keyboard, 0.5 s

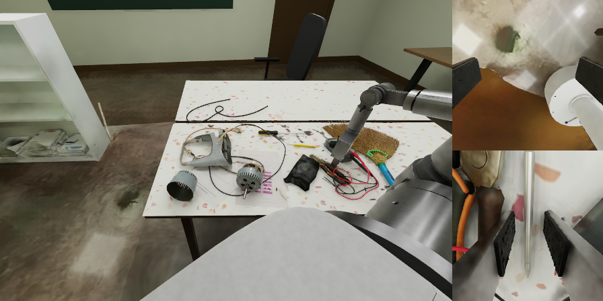R 481 613 599, 0 100 0, 67 -1 74, 27. L -634 576 75, 0 100 2, 81 -1 59, 94. Base. Head -36 42. Camera 626, 0 67 74, 100 -1 0

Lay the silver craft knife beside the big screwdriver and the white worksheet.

R> f1 x27
